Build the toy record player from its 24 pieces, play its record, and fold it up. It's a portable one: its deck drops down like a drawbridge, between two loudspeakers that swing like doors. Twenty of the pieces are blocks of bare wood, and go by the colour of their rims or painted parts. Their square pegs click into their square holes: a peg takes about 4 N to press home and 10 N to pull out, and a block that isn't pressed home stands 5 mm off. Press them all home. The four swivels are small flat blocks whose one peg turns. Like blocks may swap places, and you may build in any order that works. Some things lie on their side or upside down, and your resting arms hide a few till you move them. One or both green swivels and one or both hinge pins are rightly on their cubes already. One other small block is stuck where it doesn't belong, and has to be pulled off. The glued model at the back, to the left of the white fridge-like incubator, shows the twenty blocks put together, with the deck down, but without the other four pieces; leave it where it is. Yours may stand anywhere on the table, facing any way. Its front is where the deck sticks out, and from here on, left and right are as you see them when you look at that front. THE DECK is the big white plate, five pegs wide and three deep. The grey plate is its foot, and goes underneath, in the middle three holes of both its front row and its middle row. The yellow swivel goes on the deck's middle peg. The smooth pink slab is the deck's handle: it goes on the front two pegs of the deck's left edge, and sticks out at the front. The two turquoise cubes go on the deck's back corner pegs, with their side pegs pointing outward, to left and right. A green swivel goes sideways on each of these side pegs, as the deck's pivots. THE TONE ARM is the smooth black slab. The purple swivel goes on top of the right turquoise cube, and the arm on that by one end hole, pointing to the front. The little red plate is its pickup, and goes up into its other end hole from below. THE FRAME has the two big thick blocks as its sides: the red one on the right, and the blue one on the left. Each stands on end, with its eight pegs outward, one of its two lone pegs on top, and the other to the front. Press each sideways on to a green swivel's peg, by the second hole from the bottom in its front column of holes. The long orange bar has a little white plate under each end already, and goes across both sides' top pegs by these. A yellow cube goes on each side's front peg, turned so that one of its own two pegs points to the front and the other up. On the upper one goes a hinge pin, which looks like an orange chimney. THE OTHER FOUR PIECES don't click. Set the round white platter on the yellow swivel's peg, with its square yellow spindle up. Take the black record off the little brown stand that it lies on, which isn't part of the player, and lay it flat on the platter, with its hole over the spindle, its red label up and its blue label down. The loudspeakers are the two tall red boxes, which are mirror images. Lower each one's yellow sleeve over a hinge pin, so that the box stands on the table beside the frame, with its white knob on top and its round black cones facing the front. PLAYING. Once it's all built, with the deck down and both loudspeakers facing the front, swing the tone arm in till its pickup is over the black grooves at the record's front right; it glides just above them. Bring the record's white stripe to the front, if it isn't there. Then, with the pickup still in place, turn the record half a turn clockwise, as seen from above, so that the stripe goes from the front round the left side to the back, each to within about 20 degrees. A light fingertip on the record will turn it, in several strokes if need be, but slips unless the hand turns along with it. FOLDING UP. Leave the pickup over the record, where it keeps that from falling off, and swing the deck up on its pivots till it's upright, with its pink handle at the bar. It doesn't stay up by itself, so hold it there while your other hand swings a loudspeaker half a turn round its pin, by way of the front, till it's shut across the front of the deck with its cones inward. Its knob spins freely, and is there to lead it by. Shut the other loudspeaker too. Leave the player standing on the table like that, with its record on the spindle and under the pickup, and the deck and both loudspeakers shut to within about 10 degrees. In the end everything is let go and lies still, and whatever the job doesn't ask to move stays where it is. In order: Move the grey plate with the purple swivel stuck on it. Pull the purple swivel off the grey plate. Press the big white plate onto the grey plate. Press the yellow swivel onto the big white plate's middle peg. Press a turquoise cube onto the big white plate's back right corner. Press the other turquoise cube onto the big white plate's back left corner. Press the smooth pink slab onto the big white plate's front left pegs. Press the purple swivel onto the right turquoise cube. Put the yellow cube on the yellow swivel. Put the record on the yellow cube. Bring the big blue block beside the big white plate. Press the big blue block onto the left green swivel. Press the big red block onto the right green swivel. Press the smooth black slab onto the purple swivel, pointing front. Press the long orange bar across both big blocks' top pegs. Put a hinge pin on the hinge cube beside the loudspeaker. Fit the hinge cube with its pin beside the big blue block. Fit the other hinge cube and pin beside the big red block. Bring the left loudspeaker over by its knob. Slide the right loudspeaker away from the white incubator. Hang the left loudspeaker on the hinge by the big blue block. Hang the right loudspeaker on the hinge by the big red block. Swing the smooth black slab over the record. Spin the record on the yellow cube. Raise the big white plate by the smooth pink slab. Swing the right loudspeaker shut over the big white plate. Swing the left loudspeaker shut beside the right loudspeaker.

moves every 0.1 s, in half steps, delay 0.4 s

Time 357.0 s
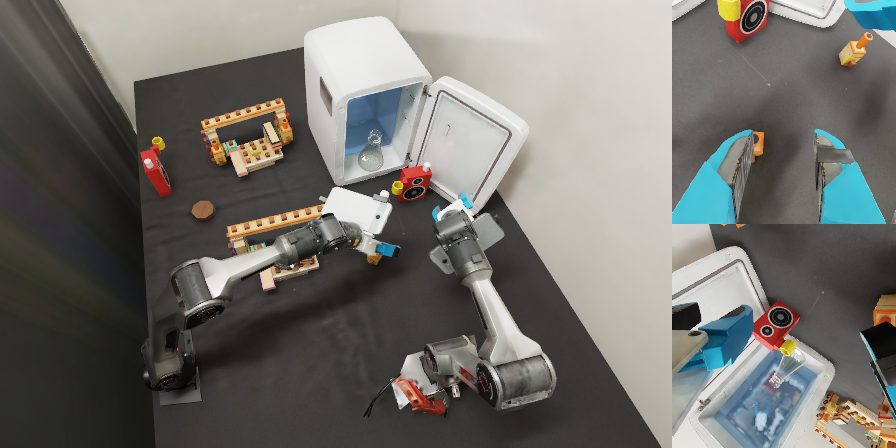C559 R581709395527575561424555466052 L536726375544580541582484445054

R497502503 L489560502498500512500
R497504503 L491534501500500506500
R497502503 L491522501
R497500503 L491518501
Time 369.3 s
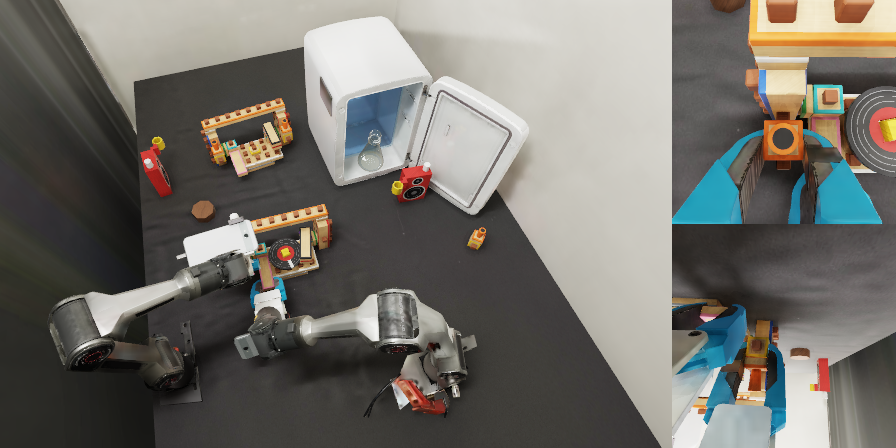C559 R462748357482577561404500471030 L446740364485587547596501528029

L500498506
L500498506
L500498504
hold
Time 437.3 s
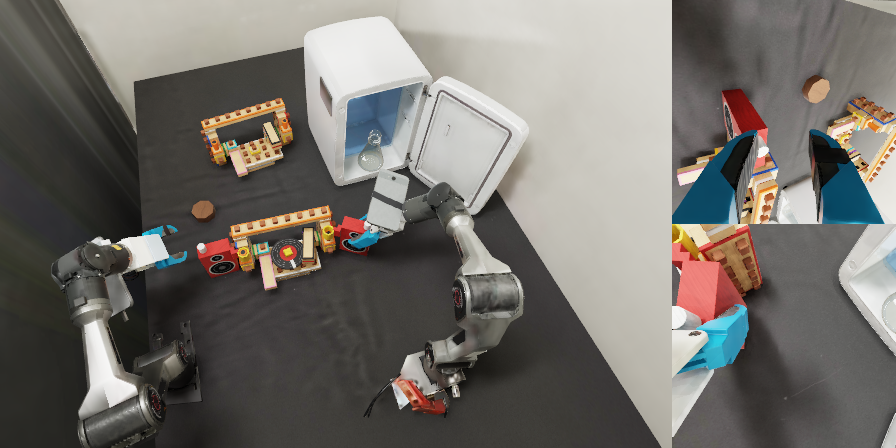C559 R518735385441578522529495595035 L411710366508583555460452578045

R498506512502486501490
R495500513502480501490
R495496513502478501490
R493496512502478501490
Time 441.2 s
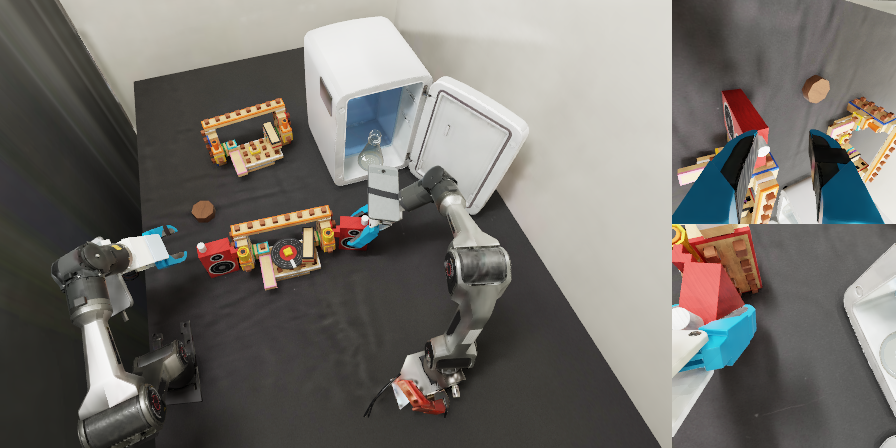C559 R516739389438578509507494600060 L411710366508583555460452578045

R485502511496510500500
R483502522497512501500
R481502529499512502500
R481502533499512502500
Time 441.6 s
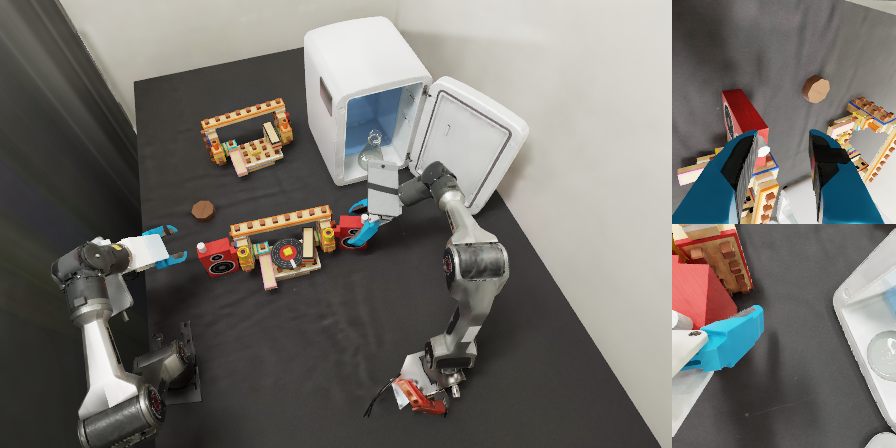C559 R516738393439578511508493599084 L411710366508583555460452578045

R486502527499510502500
R491502518499508502500
R494502511
R495502509
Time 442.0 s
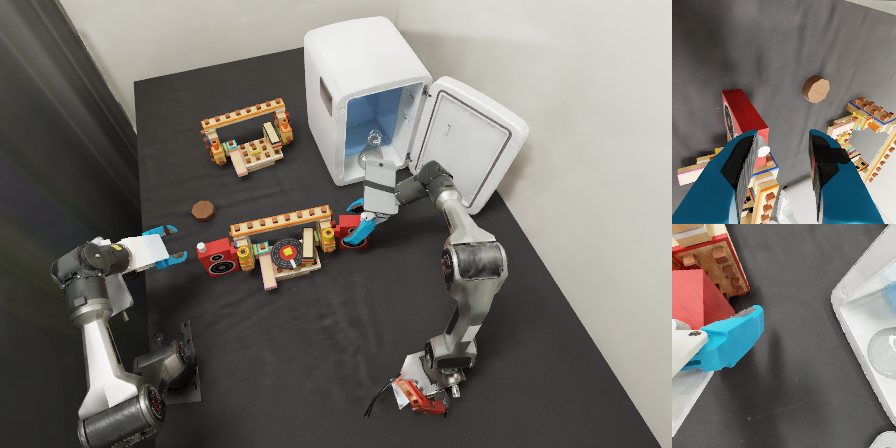C559 R514738395439578513513494599084 L411710366508583555460452578045

R495502507
R495502507
R496502505
R497502503
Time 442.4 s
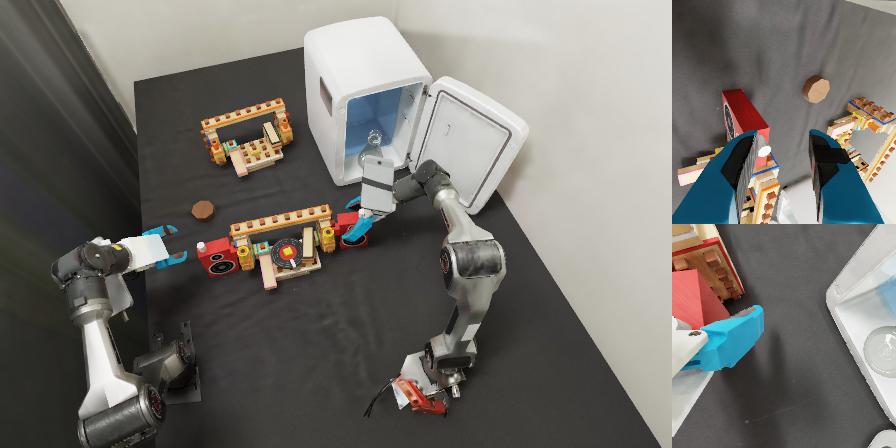C559 R513738397440578514515494599085 L411710366508583555460452578045

R499502504
hold
hold
hold
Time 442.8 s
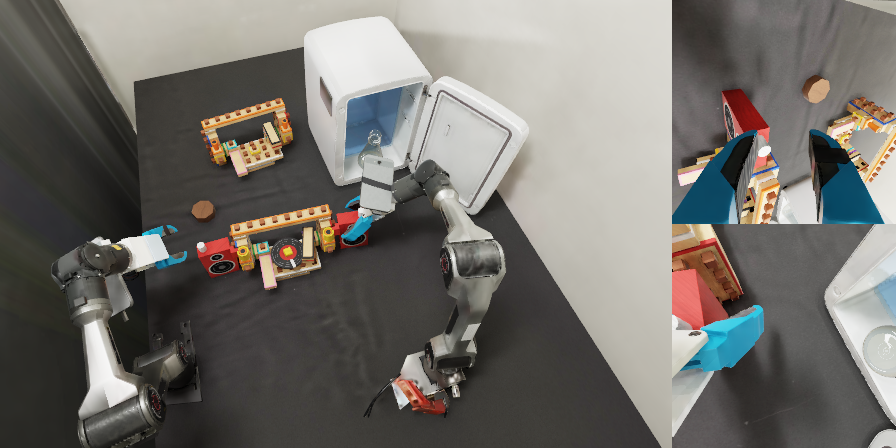C559 R513738397439578514516494599085 L411710366508583555460452578045

hold
R507500494
R511500487
R514500473501500498500
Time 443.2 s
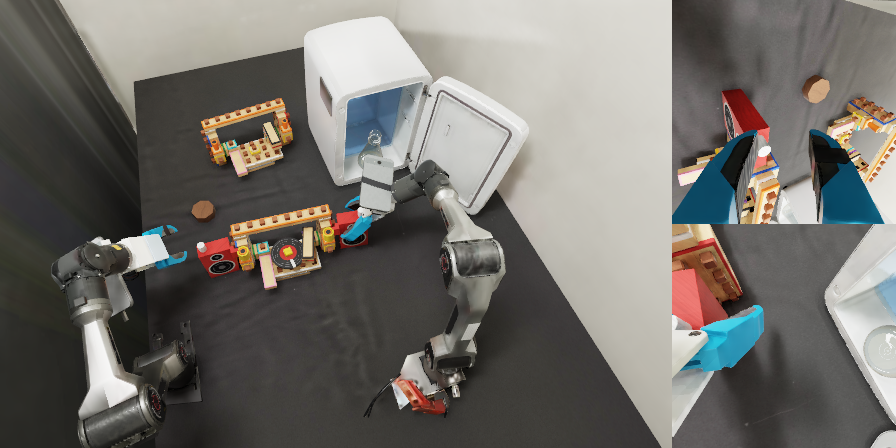C559 R513738397439578514516495599085 L411710366508583555460452578045

R519498460
R522496446497498497500
R524492443
R517472455
R514456469
R510438474503498499500
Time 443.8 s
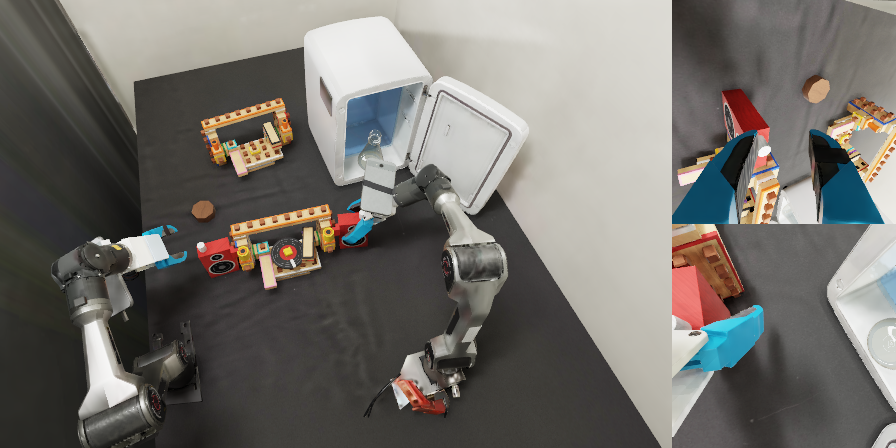C559 R515739393440578516519495598085 L411710366508583555460452578045

R507424477505500498500
R509416469503514499500
R511414459498526499500
R516434446494532500500
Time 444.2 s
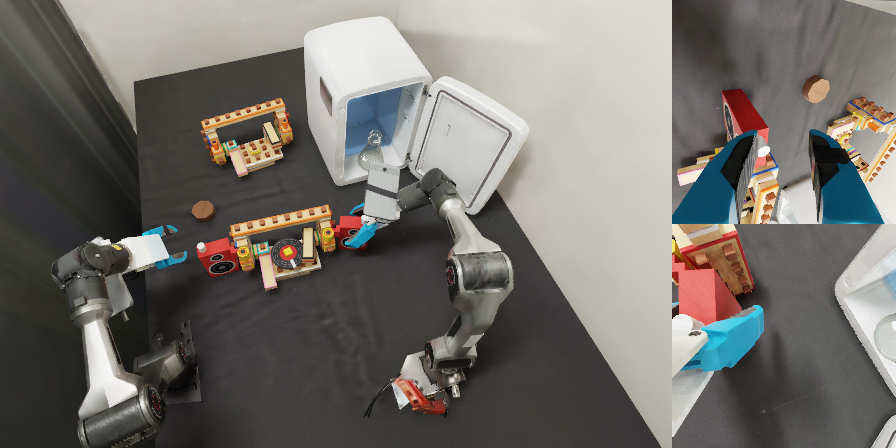C559 R516735391440579516519494598085 L411710366508583555460452578045

R517458438491532501500
R517482438492528499500
R517492449494524498500
R513496466499516497500
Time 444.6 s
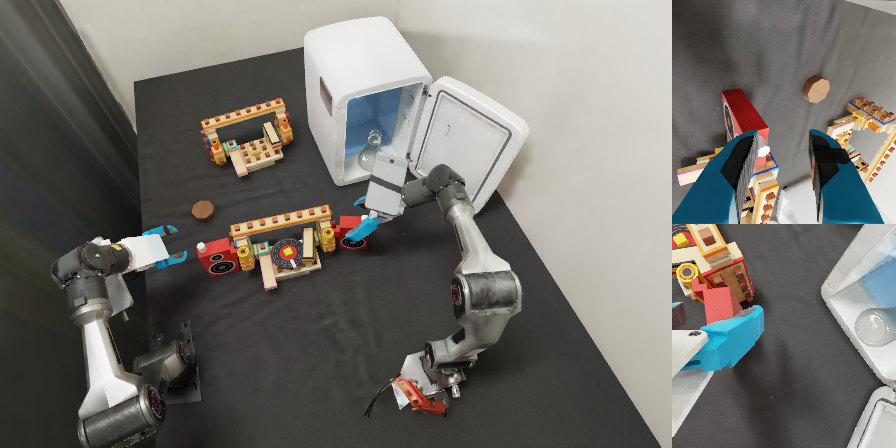C559 R517720388443578527534493594085 L411710366508583555460452578045

R510498480499508497500
R506500485
R506500485
R506500485
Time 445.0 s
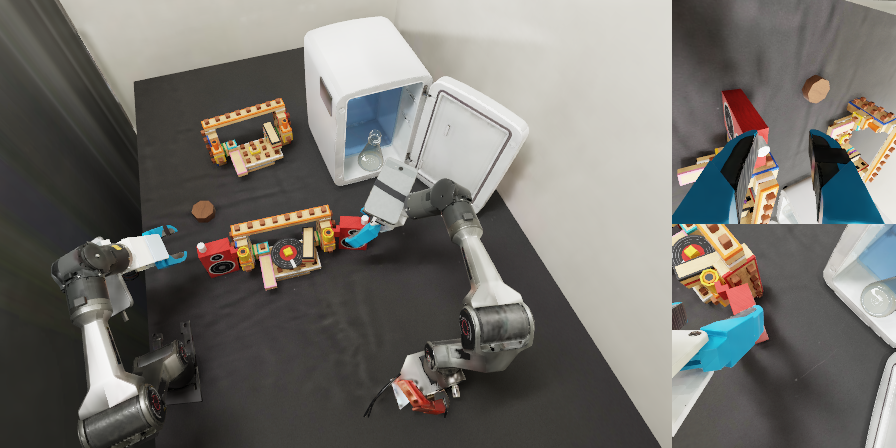C559 R519718382446578532546495589085 L411710366508583555460452578045

R506500485
R503502486
R503502486
R502504490
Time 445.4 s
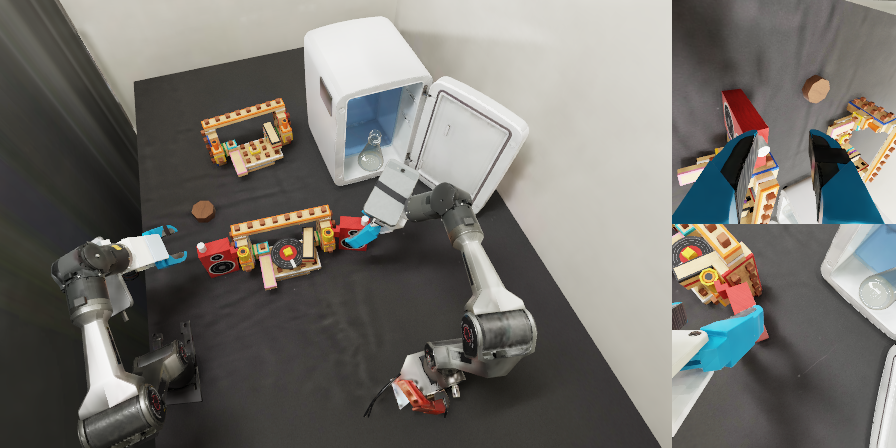C559 R519718382447578533548495588085 L411710366508583555460452578045

R501502492
R500502494
R500502496
hold
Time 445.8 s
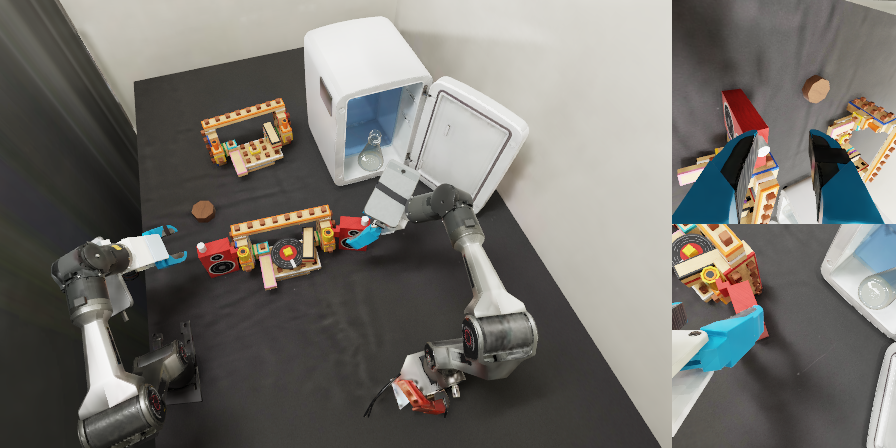C559 R519718381448579533547494588085 L411710366508583555460452578045

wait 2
R507506515500508504500
R514510531500518511500
R517512540500524513500
R516508549501526513500
R515500552505524510500
R514500548505522510500
R511500538504514508500
